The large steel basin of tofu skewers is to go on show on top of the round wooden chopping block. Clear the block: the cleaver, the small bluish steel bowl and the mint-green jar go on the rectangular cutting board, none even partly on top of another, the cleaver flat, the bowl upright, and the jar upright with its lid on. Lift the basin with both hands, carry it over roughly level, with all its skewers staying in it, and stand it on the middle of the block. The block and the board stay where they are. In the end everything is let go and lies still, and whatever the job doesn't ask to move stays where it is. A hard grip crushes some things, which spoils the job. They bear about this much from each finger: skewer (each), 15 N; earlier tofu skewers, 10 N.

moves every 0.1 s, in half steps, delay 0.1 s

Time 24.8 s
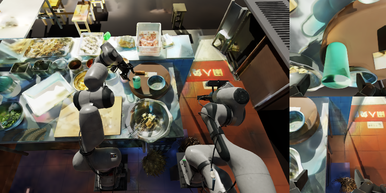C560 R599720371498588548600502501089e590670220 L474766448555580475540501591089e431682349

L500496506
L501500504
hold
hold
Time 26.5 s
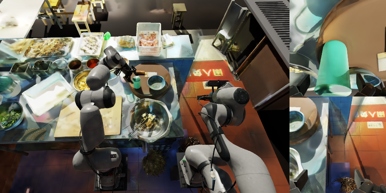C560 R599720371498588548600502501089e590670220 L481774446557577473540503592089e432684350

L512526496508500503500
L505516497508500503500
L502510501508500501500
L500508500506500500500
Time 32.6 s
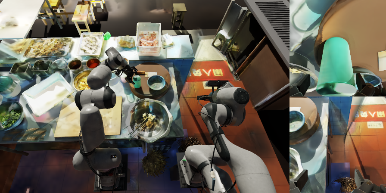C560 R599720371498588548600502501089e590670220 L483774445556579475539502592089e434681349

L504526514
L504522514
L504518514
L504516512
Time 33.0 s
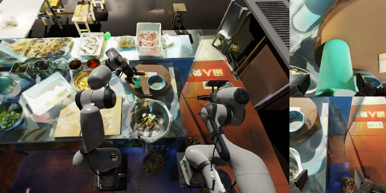C560 R599720371498588548600502501089e590670220 L483776445556579475539502592089e434682349

L504514514
L503512511503502499460
L501508511503502499460
L499506508500500500460
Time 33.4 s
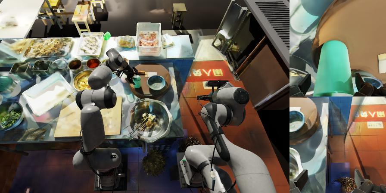C560 R599720371498588548600502501089e590670220 L484777445556579475540500592081e434683350

L499502504500500500460
L497498501500500500460
L498500499500500500460
L499500497500500500460
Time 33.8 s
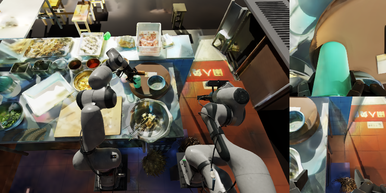C560 R599720371498588548600502501089e590670220 L484778446557579476540500592065e434684350

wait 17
L499490497
L499480497
L499460497
L501440496
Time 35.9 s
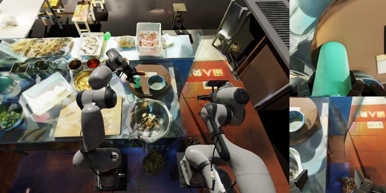C560 R599720371498588548600502501089e590670220 L484777447557579476540499592065e434683350

L504414495
L508394494
L508408494
L508430496
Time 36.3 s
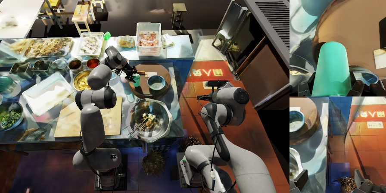C560 R599720371498588548600502501089e590670220 L483771447556579476541498591065e434681349

L509454497494496500490
L509470497494496500490
L511474497494496500490
L511474499494496500490
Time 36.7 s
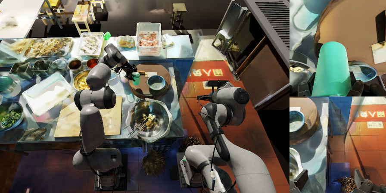C560 R599720371498588548600502501089e590670220 L483767446556580476542498591065e434679348

L510474501494496498490
L509478503
L505484504
L503492503
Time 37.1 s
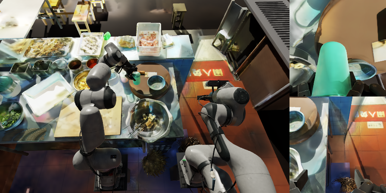C560 R599720371498588548600502501089e590670220 L484764446556579475540500592065e434679347

hold
hold
L498504499
L498504499
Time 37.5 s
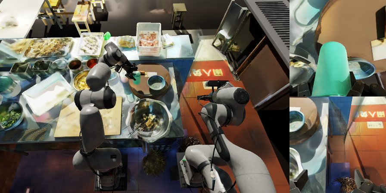C560 R599720371498588548600502501089e590670220 L484763446557579475540500592065e434679347

L500506500
L502506501
L503506499
L502504501
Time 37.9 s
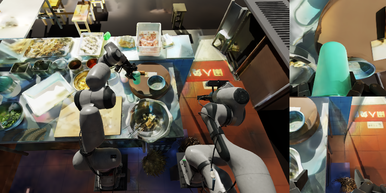C560 R599720371498588548600502501089e590670220 L484763446557578475540500592065e434679348

hold
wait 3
L472498489
L445496476
L422496462
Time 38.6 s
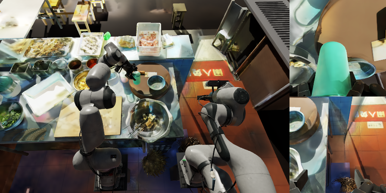C560 R599720371498588548600502501089e590670220 L483764446557578475539500592065e433679347

L408492447
L405490437
L407490430
L411492424
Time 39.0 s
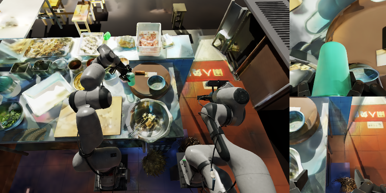C560 R599720371498588548600502501089e590670220 L470764443558578476539500592065e429675345

L416494424
L416500422
L419506421
L419508421
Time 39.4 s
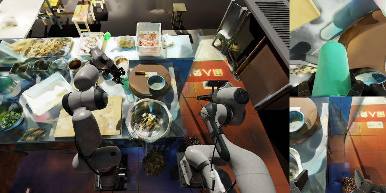C560 R599720371498588548600502501089e590670220 L457765435558578475539500592065e425670340

L423516420
L427522421503504503490
L429528422503504503490
L434538426505502504490
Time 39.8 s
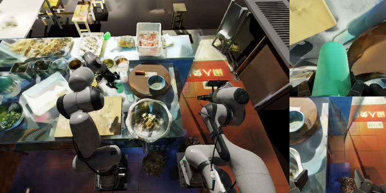C560 R599720371498588548600502501089e590670220 L446768426558577474539501592065e422666335

L435546430506502506490
L436552433506502506490
L442558439506502506490
L450560448505502504490
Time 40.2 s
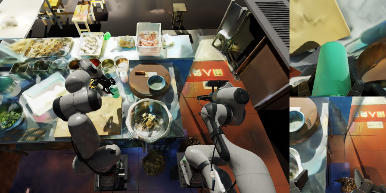C560 R599720371498588548600502501089e590670220 L437776417558577474539501592065e420664333

L464544461505502504490
L474542470505502504490
L479542480507502504490
L482534486505504504490
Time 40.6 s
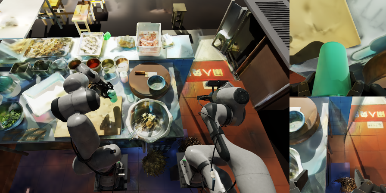C560 R599720371498588548600502501089e590670220 L432783412558577474539501592065e418664332

L485536489505502504490
L485534493505502504490
L487532496505502504490
L487528496505502504490
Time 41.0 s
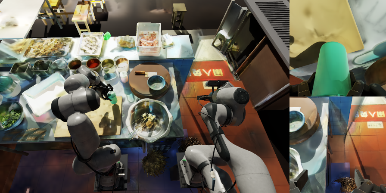C560 R599720371498588548600502501089e590670220 L431788410558578475539501592065e418665333

L489526496
L489524496
L491522497
L491520497
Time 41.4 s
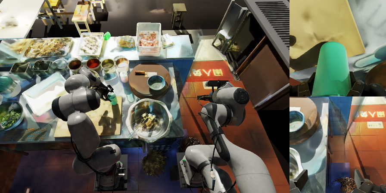C560 R599720371498588548600502501089e590670220 L431791410557578475539501592065e417666334

L491520497
L492514497
L492510497
L492506497
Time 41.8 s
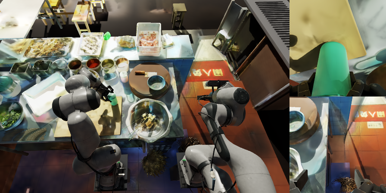C560 R599720371498588548600502501089e590670220 L431793410557578475539501592065e417667335

L492504497
L492504497
L492504497
L495502496
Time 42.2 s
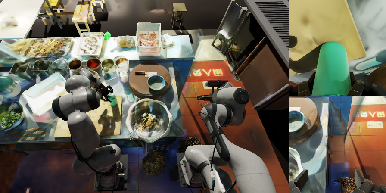C560 R599720371498588548600502501089e590670220 L430794410557579475540500592065e417667335

L499498497
L501496496
L503494499
L503494499
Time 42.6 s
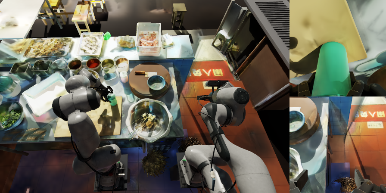C560 R599720371498588548600502501089e590670220 L430794410556579476540500591065e417667335

L503494499
hold
hold
hold
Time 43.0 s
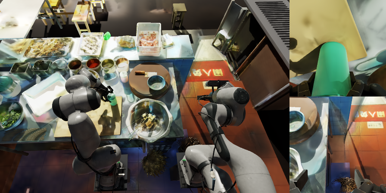C560 R599720371498588548600502501089e590670220 L430793410556579476541500591065e418666335

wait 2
L499504502
L499506502
L499508502
L499508502
L499508502
L499506502
L501506503498500499524
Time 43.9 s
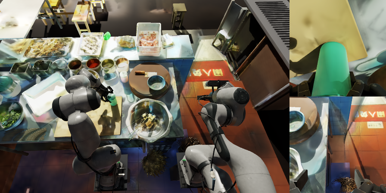C560 R599720371498588548600502501089e590670220 L430794409556579476540500592065e418666335

L501506504498500499524
L501506504498500499524
L499506504498502499517
L499506502498502499507
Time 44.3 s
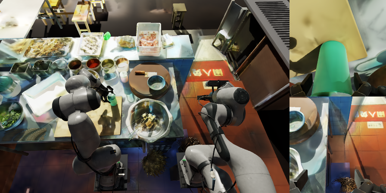C560 R599720371498588548600502501089e590670220 L430794410556579476540499592086e418666335

L499506502
L499506502
L500506500
hold
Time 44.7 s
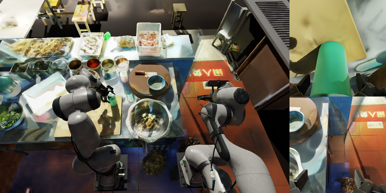C560 R599720371498588548600502501089e590670220 L430794410556579476540499592089e418667335

hold
L499498497
L497496497
L480474504
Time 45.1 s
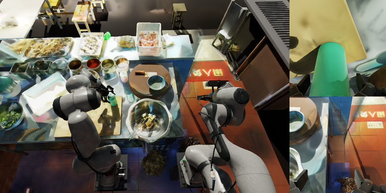C560 R599720371498588548600502501089e590670220 L430795410557579475540500592089e417667336

L463452511
L458416524509506499500
L459388535516510497500
L491386535526518492500
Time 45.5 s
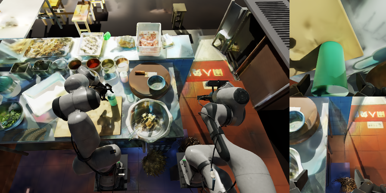C560 R599720371498588548600502501089e590670220 L427788413557579475542498591089e417667335

L520398530533524490500
L554424528540530488500
L577444529542532487500
L589462531542530487460
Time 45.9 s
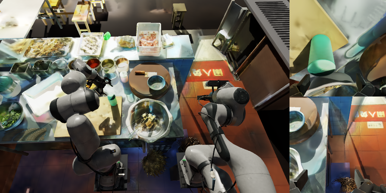C560 R599720371498588548600502501089e590670220 L429774419557579480553482583089e418663331

L588476533544528487460
L588488533545526490460
L588494533545526490461
L591498532545526492471
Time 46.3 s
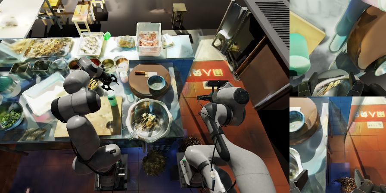C560 R599720371498588548600502501089e590670220 L442770426560578486564463567060e420661330

L591500532544524494481
L573500526537518495492
L572504524535516497500
L572506524532514498500
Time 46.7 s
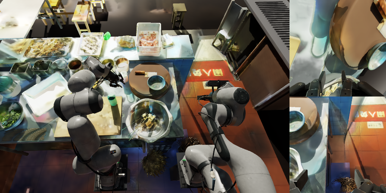C560 R599720371498588548600502501089e590670220 L456770431562578492570449549035e423661331

L580508526532514498500
L587512529532514498500
L589514529530514497500
L589518531528512497500
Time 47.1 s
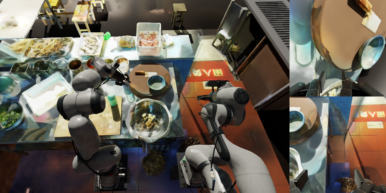C560 R599720371498588548600502501089e590670220 L468770435563577497574441534035e426661331

L586522533526510498500
L586524534526508498500
L584522534523508499500
L560516528518504497500
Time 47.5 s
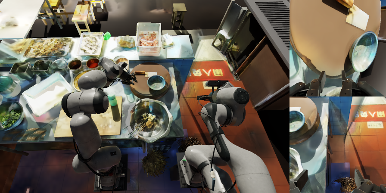C560 R599720371498588548600502501089e590670220 L482772439564577501575437521035e430663334

L551514530515502499500
L543512529513500498500
L541510528513500498500
L540510526511500497500
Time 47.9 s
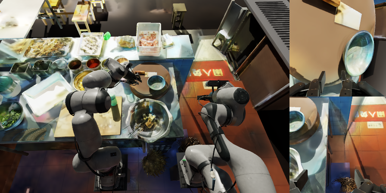C560 R599720371498588548600502501089e590670220 L490774441564577503576436514035e432665336

L534508524509498497500
L527508521509498499500
L520506521509496499500
L519506519507496498500
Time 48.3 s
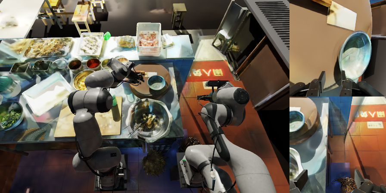C560 R599720371498588548600502501089e590670220 L495775443564576504576436510035e433666337

L519506519507496498500
L520506517507498498500
L520506517507496498500
L514506515507496498500
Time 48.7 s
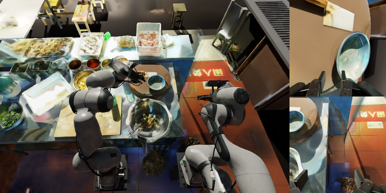C560 R599720371498588548600502501089e590670220 L498776444565576504576435508035e434667338

L508504513507496498500
L504504512504496499500
L503502511504494499500
L503502511504494499500
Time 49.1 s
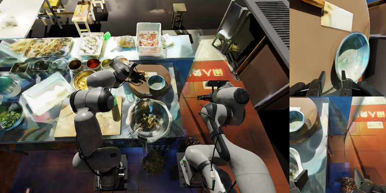C560 R599720371498588548600502501089e590670220 L499776444565576504576435507035e434668339

L503502511504494499500
L504502508
L503502503
hold
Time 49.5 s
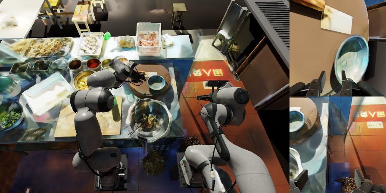C560 R599720371498588548600502501089e590670220 L499776446565576507575435508035e434668339

hold
L497500495
L497500495
L497500495
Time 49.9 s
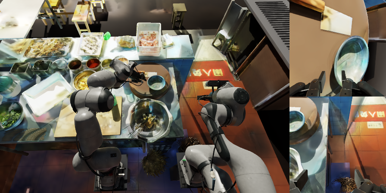C560 R599720371498588548600502501089e590670220 L499776446565576508575435508035e434668339

L497498495
L497498497
L499498497
L499496497
L517516499
L536536499
L546548500
L551556504
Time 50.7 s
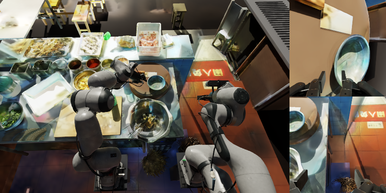C560 R599720371498588548600502501089e590670220 L501778445565576508576435508035e435669340

L546554509
L538546513
L528534518
L523522520
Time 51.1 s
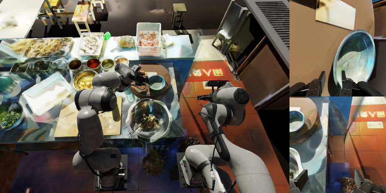C560 R599720371498588548600502501089e590670220 L507785443564577507576436508035e437672342

L516512522
L512508521
L510506520
L509506518
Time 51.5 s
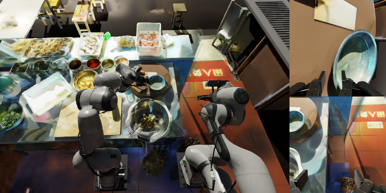C560 R599720371498588548600502501089e590670220 L509787444564576507576436508035e438673343

L509506518499500497464
L508506515499500497464
L505506510499500497467
L503504503498500499478
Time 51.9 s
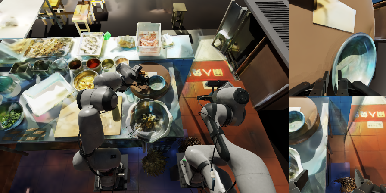C560 R599720371498588548600502501089e590670220 L509787446565576508575435508017e438674344

L501500498498500499488
L499500496498500499491
L498500493498502499491
L498500493498502499491
L498500493
L497500495
L497500495
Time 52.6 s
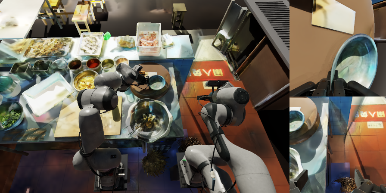C560 R599720371498588548600502501089e590670220 L510788447565575508575434508009e438675345

L497500497
L497480497
L496460499
L496422499
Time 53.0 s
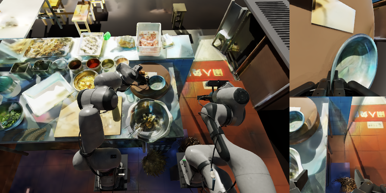C560 R599720371498588548600502501089e590670220 L510788446566575507575434508009e438675345

L496388501
L494400498
L493430496
L490466491498496506491
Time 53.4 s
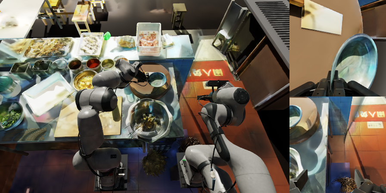C560 R599720371498588548600502501089e590670220 L511776447567574507574433507009e438671342

L491490489498496506491
L491498489496496505491
L491496489498498506491
L492494491
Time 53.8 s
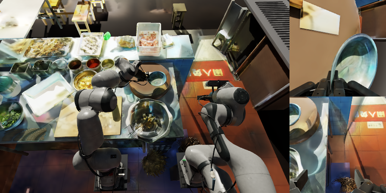C560 R599720371498588548600502501089e590670220 L511774447567574507574433508009e438670341

L494492494
L497492497
L498496499
hold
